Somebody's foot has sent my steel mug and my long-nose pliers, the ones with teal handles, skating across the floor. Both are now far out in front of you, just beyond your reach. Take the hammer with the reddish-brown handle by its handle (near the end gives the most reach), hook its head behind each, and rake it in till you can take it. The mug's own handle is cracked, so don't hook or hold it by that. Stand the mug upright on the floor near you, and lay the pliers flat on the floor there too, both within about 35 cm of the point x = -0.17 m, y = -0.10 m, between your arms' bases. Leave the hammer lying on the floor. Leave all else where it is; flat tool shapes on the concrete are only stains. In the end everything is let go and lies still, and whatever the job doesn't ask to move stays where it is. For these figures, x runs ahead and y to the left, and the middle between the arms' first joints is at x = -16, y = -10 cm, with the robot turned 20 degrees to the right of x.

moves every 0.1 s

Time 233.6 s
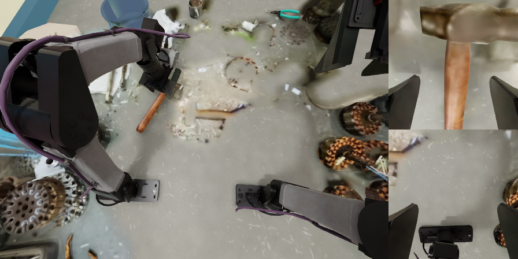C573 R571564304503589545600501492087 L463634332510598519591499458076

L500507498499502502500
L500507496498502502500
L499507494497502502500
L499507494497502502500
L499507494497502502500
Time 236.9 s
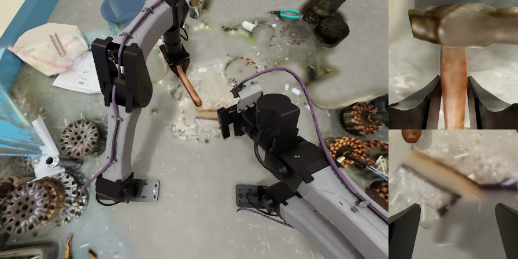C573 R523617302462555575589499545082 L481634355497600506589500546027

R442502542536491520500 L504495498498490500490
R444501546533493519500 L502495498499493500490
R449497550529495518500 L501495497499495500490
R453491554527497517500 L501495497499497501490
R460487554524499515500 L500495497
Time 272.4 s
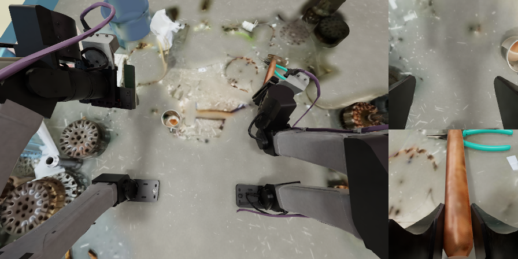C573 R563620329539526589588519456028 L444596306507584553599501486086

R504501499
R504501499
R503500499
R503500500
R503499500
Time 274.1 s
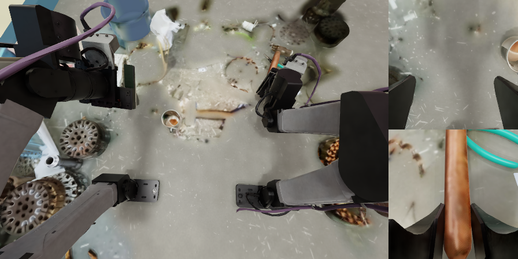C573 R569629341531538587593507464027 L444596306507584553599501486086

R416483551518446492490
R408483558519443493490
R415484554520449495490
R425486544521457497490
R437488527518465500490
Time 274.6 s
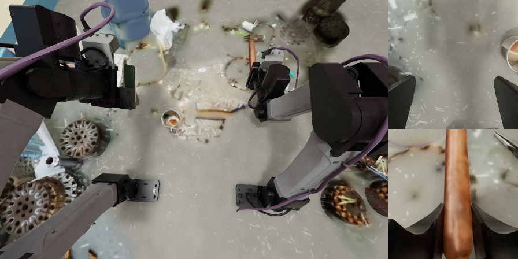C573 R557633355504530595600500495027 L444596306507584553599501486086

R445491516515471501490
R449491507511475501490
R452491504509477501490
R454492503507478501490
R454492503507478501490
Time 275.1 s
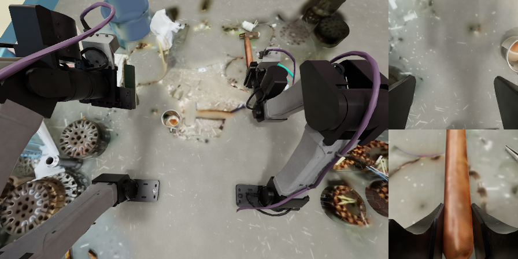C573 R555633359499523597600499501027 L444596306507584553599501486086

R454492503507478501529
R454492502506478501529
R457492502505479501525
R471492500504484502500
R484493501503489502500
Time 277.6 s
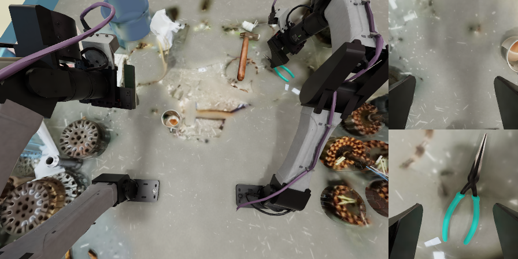C573 R578626364470592526566501575077 L444596306507584553599501486086

R514496485494502494500
R513496487495502494500
R512498489496502495500
R509498492497502497500
R506497495
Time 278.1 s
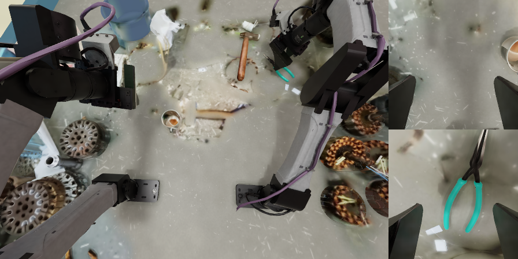C573 R582625361475595521567501574077 L444596306507584553599501486086

R502497498
R499496501
R498496502
R498496503
R499496503
R499496503
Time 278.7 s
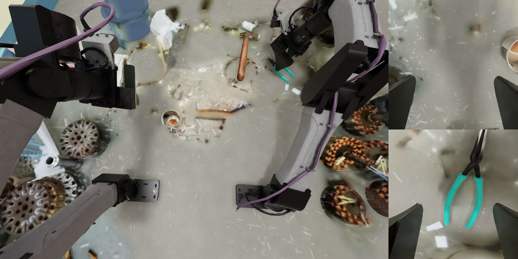C573 R582625360476595521568501574077 L444596306507584553599501486086

R498498502
R498500500
R498501500
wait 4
R504507504500509500500
R510513508501518500500
R511519509501519500500
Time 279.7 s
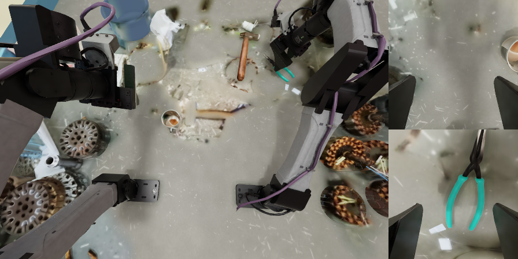C573 R582627360476595521573503569077 L444596306507584553599501486086

R512521510502517499500
R513517510503511498500
R512516509503508498500
R511514508504505497500
R510516506503504497500
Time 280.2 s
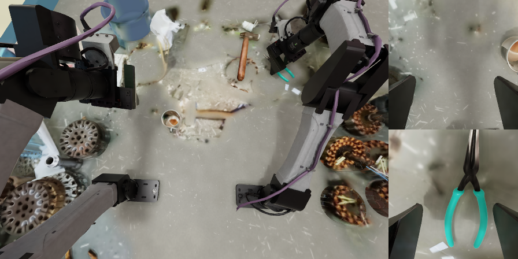C573 R583635361477595522579504562077 L444596306507584553599501486086

R509510505503504497500
R500500500500500500500
R500500500500500500500
hold
hold
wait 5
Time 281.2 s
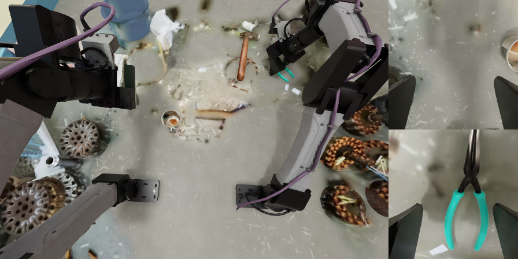C573 R583635361477595523579504561077 L444596306507584553599501486086

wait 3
R500502499
R502502501500501500500
R505502502501502499500
R506501503502502498500
R508502504503503498500
R508504503502503498500
R507505502502503498500
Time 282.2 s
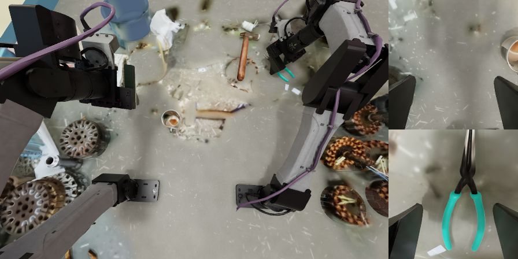C573 R583635362478594524579503562077 L444596306507584553599501486086

R507505501501503498500
R507506500501503498500
R507504501501503498500
R507505501501503498500
R507505500501503498500
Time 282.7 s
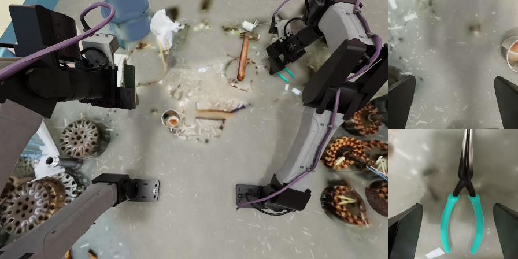C573 R583635363478594525579502561077 L444596306507584553599501486086

R506505499
R506505498
R506505498
R506505498499502499460
R505504498499502499460
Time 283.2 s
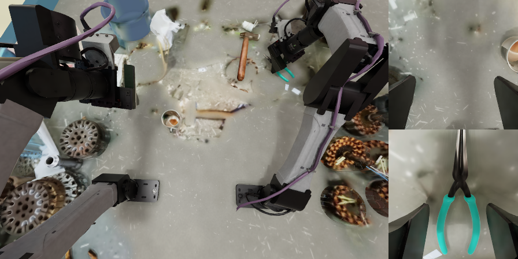C573 R584636363480594527580499560054 L444596306507584553599501486086

R503504497499501500460
R501504496498500501460
R500504496498500501460
R500503496498500501460
R501503497
R501503498
R501503498
R501503498
R501503498
R501503498
R501503498
R501503498
R501503498
R501503498
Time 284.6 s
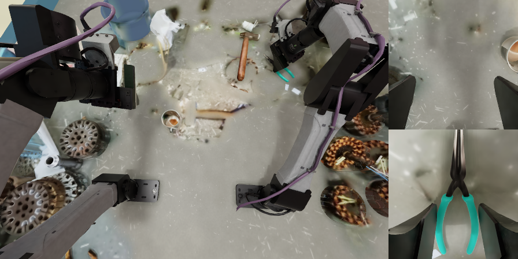C573 R584636363480594528580500560045 L444596306507584553599501486086

R501503498
R500503498
R500503498
R500490496
R499477493
R493461486
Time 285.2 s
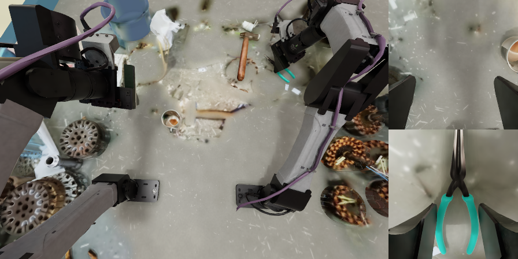C573 R585636361479594525581502559045 L444596306507584553599501486086

R485445481
R465445472503499498490
R448446462506500498490
R438447460510500497490
R434450476517499496490
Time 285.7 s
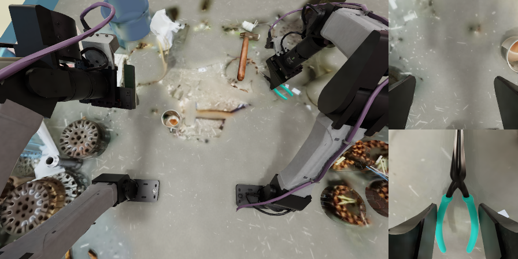C573 R574632338478597509581513557045 L444596306507584553599501486086

R436457483520500496490
R439464482520501496490
R440468479519502497490
R440469478519503498490
R439470478519503499490
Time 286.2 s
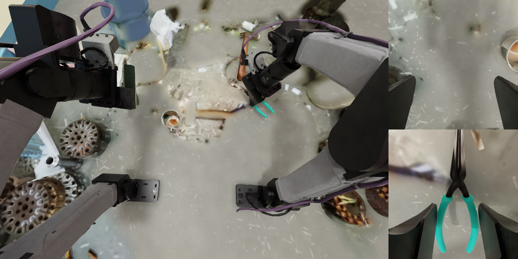C573 R551629318481597512581509558045 L444596306507584553599501486086

R439471476518504500490
R438473474517504501490
R437475472517505502490
R440480473516505503490
R442485474516505503490
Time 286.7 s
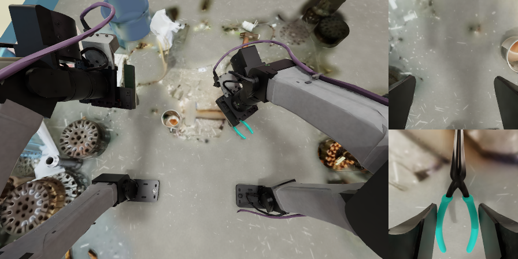C573 R530628298485598514581504559045 L444596306507584553599501486086

R457495487515506504490
R469504499515506505490
R479506511515506507490
R482505517516504507490
R481501519516501507490
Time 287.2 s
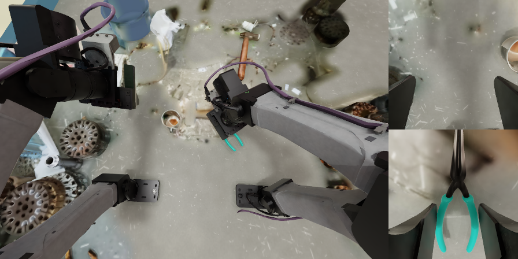C573 R525635291488598516584502555045 L444596306507584553599501486086

R481499519514499507490
R482495518513499506490
R482494518513498506490
R482494517513498506490
R482494517512498506490
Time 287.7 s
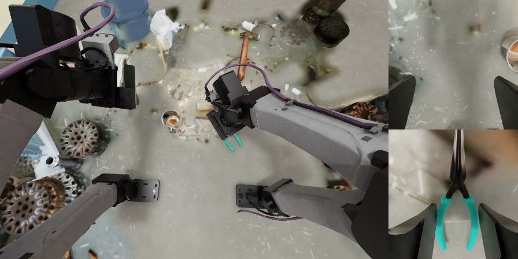C573 R525636292488598518585501553045 L444596306507584553599501486086

R482494517512498506531
R482494517512497506531
R482494516512497506528
R487495513510498505500
R488495512509499505500
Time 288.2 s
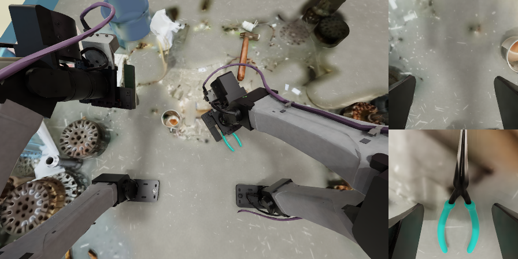C573 R523636293487597521584499554075 L444596306507584553599501486086

R488494511508499505500
R488494511508499505500
R489483510508499505500
R489471509508499505500
R493453509508500505500
R497434510509501506500
R510424517511505507507
R524425518511508507507
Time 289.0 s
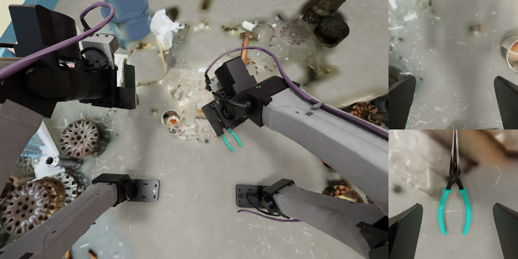C573 R525622297484595529586499551079 L444596306507584553599501486086

R533434515509509506509
R532440511508507505506
R517455505507502504500
R504467502506498505500
R495476499505496505500
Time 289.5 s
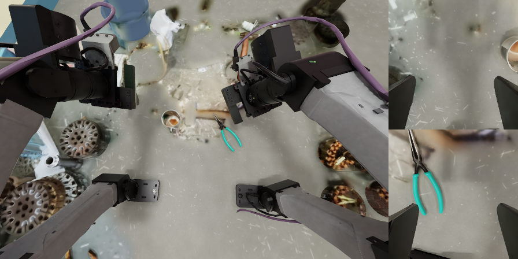C573 R536611300488594532592498540086 L444596306507584553599501486086

R493478501506496505500
R493477504507497505500
R493477506508497505500
R494479506507497504500
R495486504505498503500
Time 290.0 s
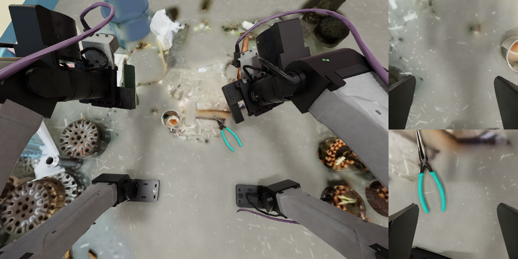C573 R535606301484592536591499543086 L444596306507584553599501486086

R497494502
hold
hold
hold
hold
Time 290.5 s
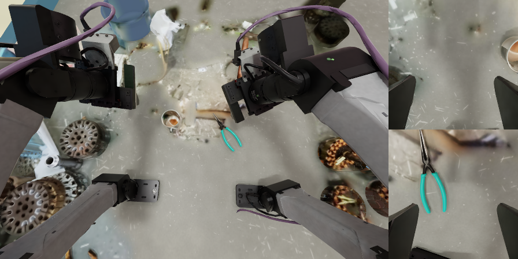C573 R534605301483591537590500543086 L444596306507584553599501486086

hold
hold
hold
hold
hold
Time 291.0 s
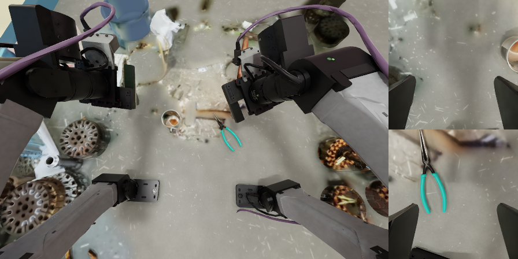C573 R534605301483591537590500543086 L444596306507584553599501486086

hold
hold
hold
hold
hold
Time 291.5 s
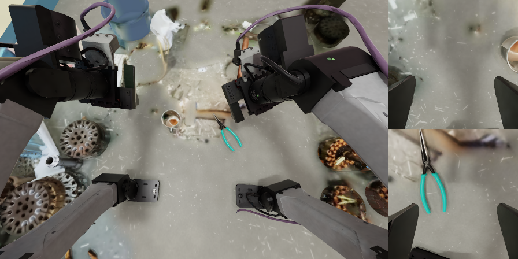C573 R534605301483591537590500543086 L444596306507584553599501486086

done
